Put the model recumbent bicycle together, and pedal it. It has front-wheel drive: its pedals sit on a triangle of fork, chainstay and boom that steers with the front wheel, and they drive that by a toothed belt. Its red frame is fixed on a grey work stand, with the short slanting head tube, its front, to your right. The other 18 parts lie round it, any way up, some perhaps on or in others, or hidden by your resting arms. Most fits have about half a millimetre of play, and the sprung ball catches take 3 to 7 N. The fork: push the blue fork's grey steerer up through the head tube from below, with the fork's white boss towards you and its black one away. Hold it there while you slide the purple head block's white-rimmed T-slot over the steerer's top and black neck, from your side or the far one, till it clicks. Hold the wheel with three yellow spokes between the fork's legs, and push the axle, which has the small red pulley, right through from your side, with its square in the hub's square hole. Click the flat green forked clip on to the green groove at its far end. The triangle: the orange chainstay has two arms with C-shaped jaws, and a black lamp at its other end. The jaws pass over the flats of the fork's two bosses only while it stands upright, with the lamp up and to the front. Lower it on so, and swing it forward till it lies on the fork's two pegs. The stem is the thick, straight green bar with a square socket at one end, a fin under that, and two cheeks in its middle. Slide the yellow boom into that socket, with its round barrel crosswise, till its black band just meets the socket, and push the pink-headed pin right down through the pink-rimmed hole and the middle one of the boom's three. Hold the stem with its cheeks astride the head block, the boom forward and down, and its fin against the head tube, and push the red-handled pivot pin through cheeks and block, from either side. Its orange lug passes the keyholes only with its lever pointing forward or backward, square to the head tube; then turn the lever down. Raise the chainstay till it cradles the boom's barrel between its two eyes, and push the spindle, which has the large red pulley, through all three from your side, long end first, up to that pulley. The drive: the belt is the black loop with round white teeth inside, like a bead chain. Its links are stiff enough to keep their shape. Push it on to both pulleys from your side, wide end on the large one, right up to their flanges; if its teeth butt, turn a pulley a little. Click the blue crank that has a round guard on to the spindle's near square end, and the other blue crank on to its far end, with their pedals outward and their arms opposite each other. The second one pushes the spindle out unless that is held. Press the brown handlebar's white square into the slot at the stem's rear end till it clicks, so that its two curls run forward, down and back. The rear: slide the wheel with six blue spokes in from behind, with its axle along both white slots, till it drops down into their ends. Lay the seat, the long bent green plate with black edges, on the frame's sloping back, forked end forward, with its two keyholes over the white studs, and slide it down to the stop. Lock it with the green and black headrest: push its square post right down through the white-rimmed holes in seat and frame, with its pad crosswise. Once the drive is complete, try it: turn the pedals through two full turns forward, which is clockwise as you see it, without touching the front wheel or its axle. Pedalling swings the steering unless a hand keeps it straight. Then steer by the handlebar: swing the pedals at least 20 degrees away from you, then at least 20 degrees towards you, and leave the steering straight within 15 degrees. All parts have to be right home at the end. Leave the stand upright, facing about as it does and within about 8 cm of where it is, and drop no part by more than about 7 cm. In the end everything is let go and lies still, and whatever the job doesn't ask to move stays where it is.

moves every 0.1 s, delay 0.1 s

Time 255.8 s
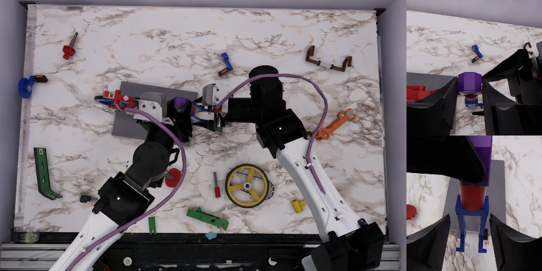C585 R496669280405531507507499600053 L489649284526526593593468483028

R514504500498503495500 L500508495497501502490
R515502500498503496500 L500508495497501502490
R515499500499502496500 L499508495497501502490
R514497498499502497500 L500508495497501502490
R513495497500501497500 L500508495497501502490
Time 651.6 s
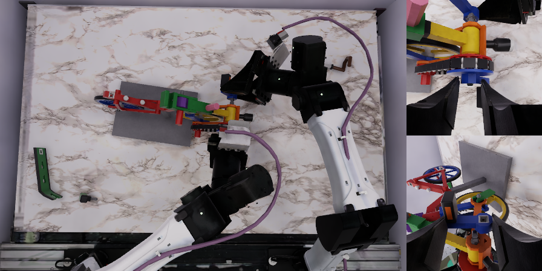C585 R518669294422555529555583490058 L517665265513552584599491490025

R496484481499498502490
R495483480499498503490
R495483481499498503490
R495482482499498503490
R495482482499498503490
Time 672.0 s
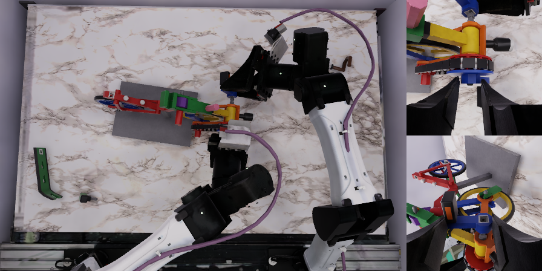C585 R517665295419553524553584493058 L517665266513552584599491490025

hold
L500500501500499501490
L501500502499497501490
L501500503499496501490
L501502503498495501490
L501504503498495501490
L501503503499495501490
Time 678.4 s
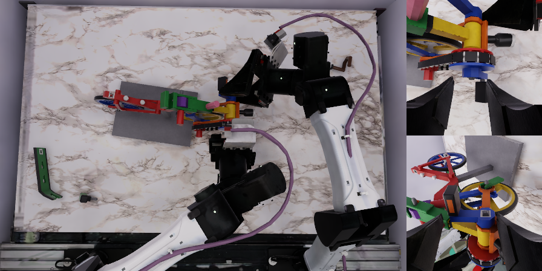C585 R519660292419553523553584493073 L516664263504555583600495499040

R520503511 L454497478490499499494
R508520504494498500500 L455506484488500499495
R500524502494497500500 L457513488486500499495
R499520504496498500500 L459516488485501499495
R499515505 L462517485485502499500
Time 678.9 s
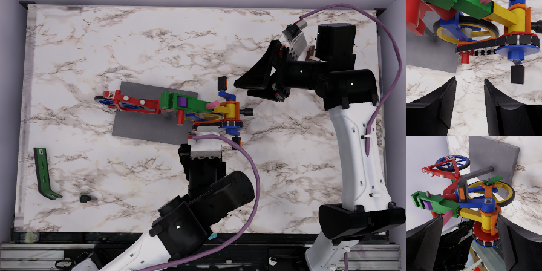C585 R525657294419553524553584491073 L500662259501561580600494503032

R499512505 L462515483485503499500
R499508504 L461513484485503499500
R499503502 L462513484486504499500
L461514484485504499500
R500497500 L461515483485505500500
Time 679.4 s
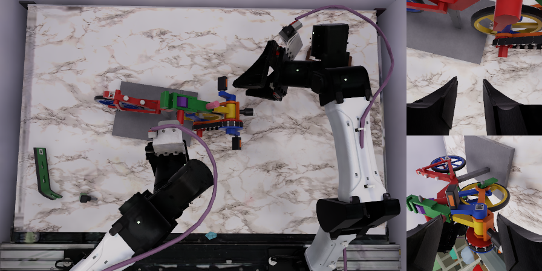C585 R525661295419554522553584491073 L480666257498571571599494509030

R500497500 L464515483485506499500
R500497500 L463516482485506499500
R500497500 L463516482484506499500
R500497500 L465515482485506499500
R500497500 L465515483484506499500
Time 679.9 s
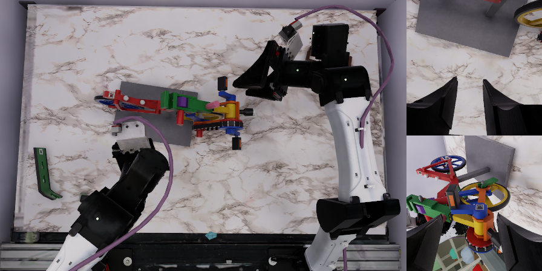C585 R525661295419554522553584491073 L464670255497578562599495511030

R500498500 L465516481484506499500
R500497501 L466515482484507498500
R500498500 L465515481484507498500
R500498500 L465514481484507497500
L467514481485507497500
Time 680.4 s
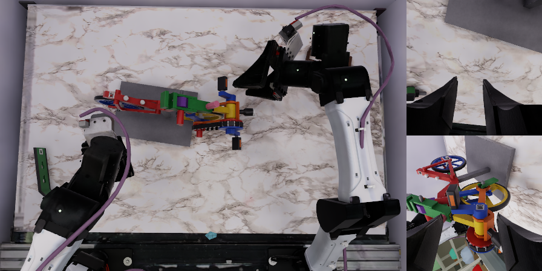C585 R525661295419554522553584491073 L445674253495586550599497514030

L467514481485507497500
L467514481485507496500
L469513482485507496500
L468514482485507495500
L469515482484507495500
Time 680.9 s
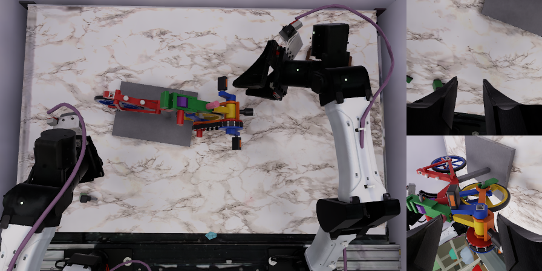C585 R525661295419553523553584491073 L427677250493592540599500517030

L470516484484507495500
L470517485484507494500
L470514488485507494500
L470510490487507494500
L469508493488506494500
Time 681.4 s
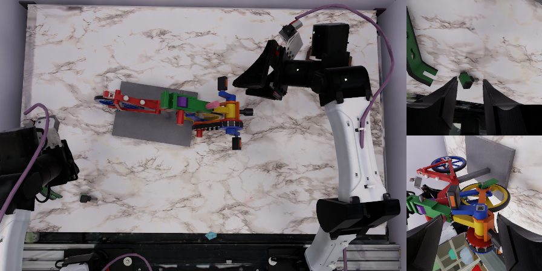C585 R525661295419553523553584491073 L410682245493597524598503518030

L469508493488506493500
R500498500 L470508493488506493500
R500498500 L470508493488505493500
R500498500 L474508493489505493500
R500498500 L481506494491505493500
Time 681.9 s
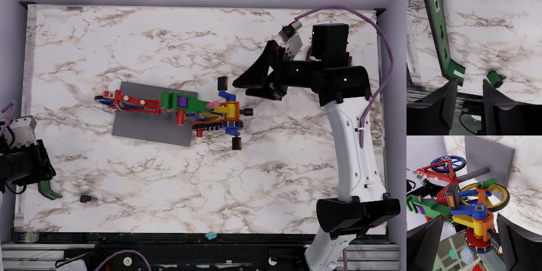C585 R525662295419554522553584491073 L394685243493599512598505518030

R500498500 L486505494491505493500
R500498500 L490504495492505493500
L491503496493504493500
L496503496495503493500
L498503496495502493500
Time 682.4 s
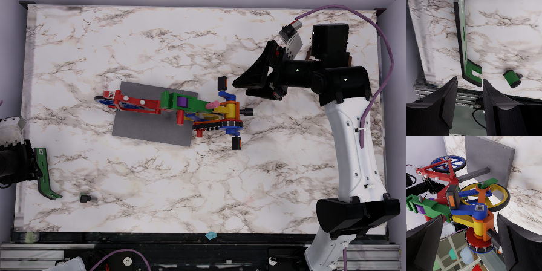C585 R525661295419554522553584491073 L386687242494600506599504517030

L500502497495502494500
L499503498495502494500
L498504498495502494500
L497503498495502494500
L497503498495502494500
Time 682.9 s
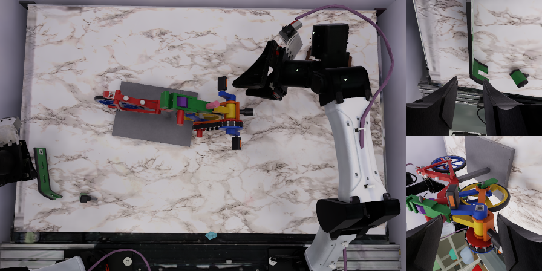C585 R525661295419553522553584491073 L383687241495600503599505516030

L500502498496502494500
L503502498497501494500
L506502498497501494500
L507501499497501494500
L507501499497501494500
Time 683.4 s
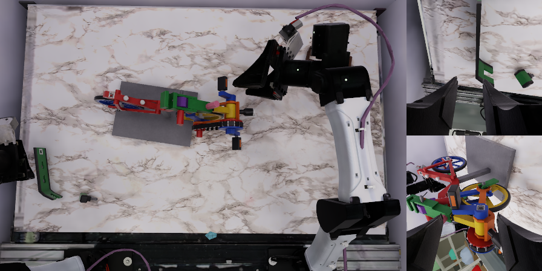C585 R525661295419553523553584491073 L381688241495600502599505516030

L507501499497501494500
L507502499498501494500
L506502499499501495500
L505501500500501496500
L503500501
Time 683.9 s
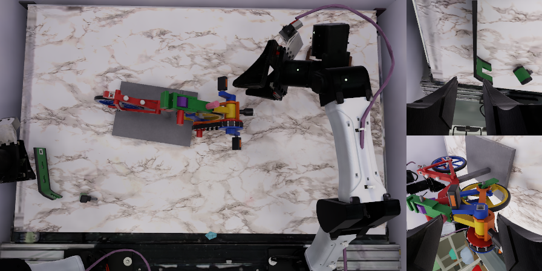C585 R525661295419553523553584491073 L382688240499600499599501515030

hold
hold
hold
hold
hold
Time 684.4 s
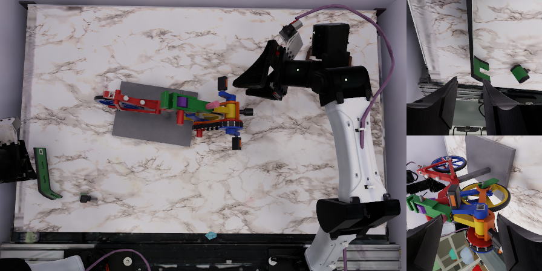C585 R525661295419553523553584491073 L383688241500600499599500515030

L500509501
L500517501
L500518501
L501522499
L501522499
L502521499
L502519499
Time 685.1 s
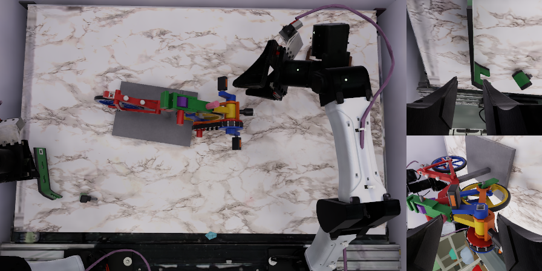C585 R525661295419553523553584491073 L383693241500600500599500515030

L501518499
L502514499
L502514499
L502514498
L502516498
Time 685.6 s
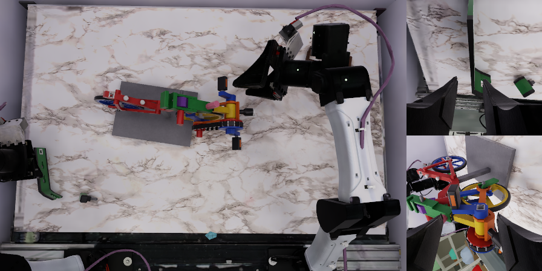C585 R525661295419553523553584491073 L382696241500600500599500515030

L503514497
L503511497
L503508497
L503507497
L503507496
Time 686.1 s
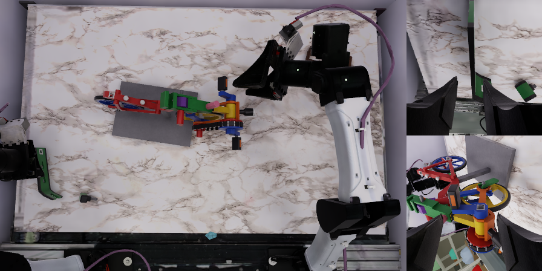C585 R525661295419553523553584491073 L382698241500600500599500515030

L503506497
L502503499
hold
hold
hold
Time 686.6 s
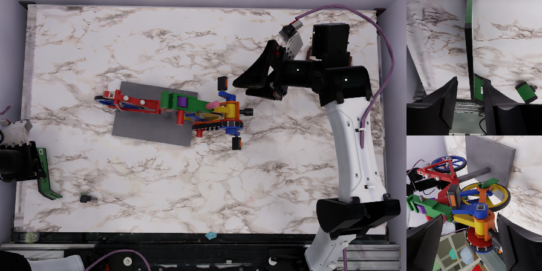C585 R525661295419553523553584491073 L383700241500600500599500515030

L500500499500499500471
L500500499500499500471
L500500499500499500482
hold
hold
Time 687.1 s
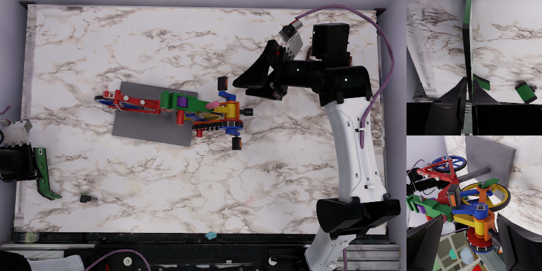C585 R525661295419553523553584491073 L383700241500600500599500515005

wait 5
L500483499
L501466499
L500460505503499502496
L498457512507498505496
L498462517511496508496
L498465520514495510496
L498464528518494512496
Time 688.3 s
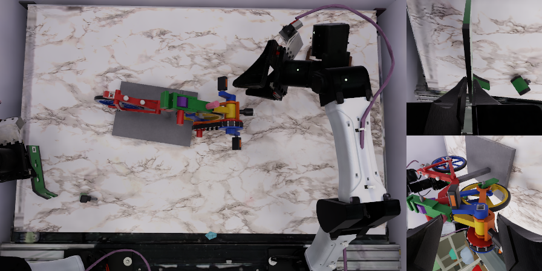C585 R525661295419553523553584491073 L383692243498600503598502518005

L497462534521493513496
L496461539525492514496
L497460541526492513496
L498459542528491512496
L500459541528491511496
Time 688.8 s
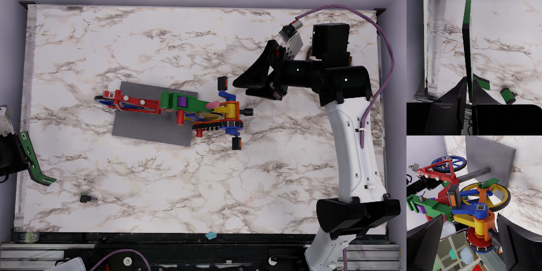C585 R525661295419553523553584491073 L384683252486596522596508526005

L503458540529491510496
L504456540529492509496
L506454540530492507496
L507452540531492506496
L509451539532493505496
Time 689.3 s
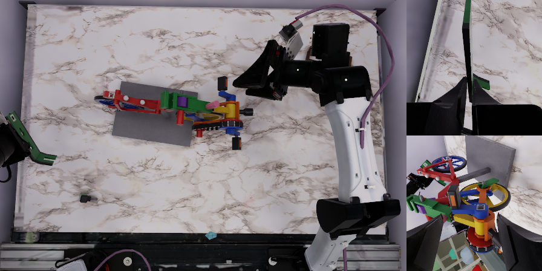C585 R525661295419553523553584491073 L388672264475584548593506537005

L512449539533493504496
L514446538534494503496
L515443538535494502496
L517442536535495500496
L519441535535496499496
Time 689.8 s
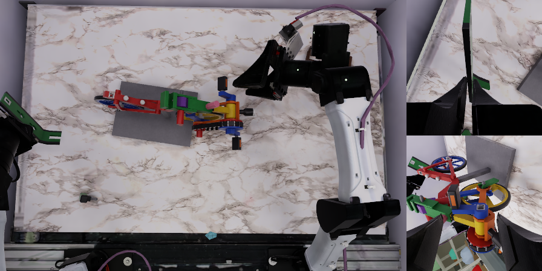C585 R525661295419553523553584491073 L396662274472568568590494542005

L522440533535497497496
L524440531535498496496
L527440528536499494496
L528439525536499493496
L531439522535500491496
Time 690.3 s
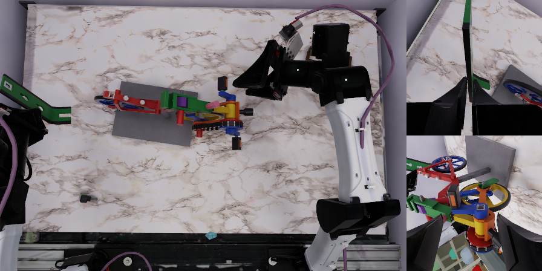C585 R525661295419553523553584491073 L406652281476548584589476539005

L533438521535501490496
L535440518535502489496
L536442514534503487496
L538445511533505486496
L539445508533505485496
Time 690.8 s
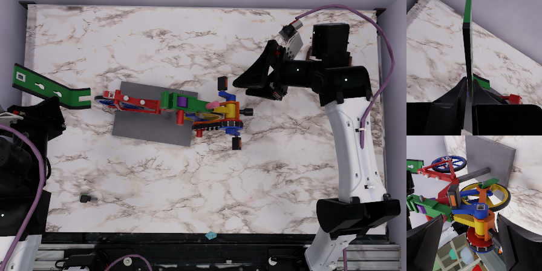C585 R525661295419553523553584491073 L421645286485528595585455527005

L542450505532507483496
L544454502530508482496
L549462499527511480496
L560472497524516479496
L543472497520512483496
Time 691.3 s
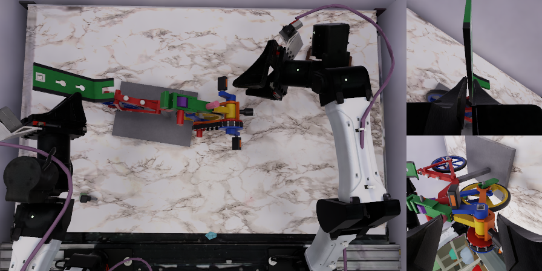C585 R525661295419553523553584491073 L436642286495509600576435509005

L537481496516511485496
L533483497515510485496
L532488497514509486496
L532499497510510487496
L527501499507508488496
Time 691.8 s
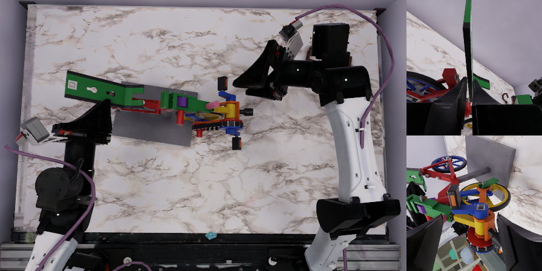C585 R525661295419553523553584491073 L448649283507504600565424498005

L522497499507507490496
L519495500507506492496
L516493501507505493496
L513493502506504494496
L512493502506504495496
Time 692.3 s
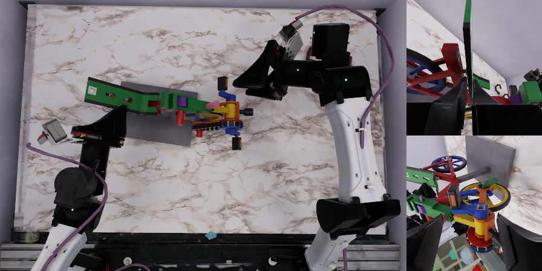C585 R525661295419553523553584491073 L453655282512505599558419497005

L511495501505504497496
L510496501505503498496
L507495502505502499496
L507497502505502499496
L506498502505501500496
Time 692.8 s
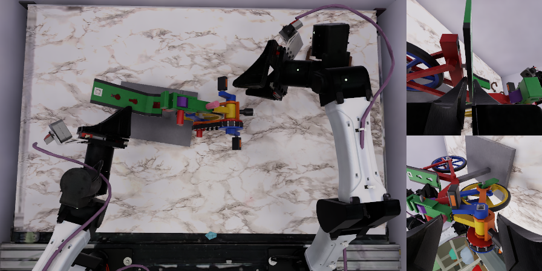C585 R525661295419553523553584491073 L456657282514504599556417496005

L505499502505501500496
L504498502504501500496
L503496503504500501496
L502495503
L502495503
